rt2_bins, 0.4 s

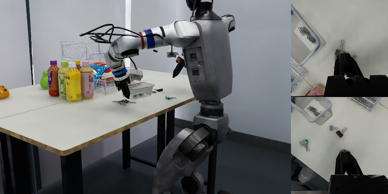R 233 -200 75, 41 31 -86, 55 -83 -3, 0. L 266 114 31, -7 -36 -93, -62 75 -24, 0. Camera -522 1077 351, 57 -78 -25, -81 -59 0

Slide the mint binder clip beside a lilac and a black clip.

0 131 123 129 128 127 129 255 136 134 128 128 128 128 255
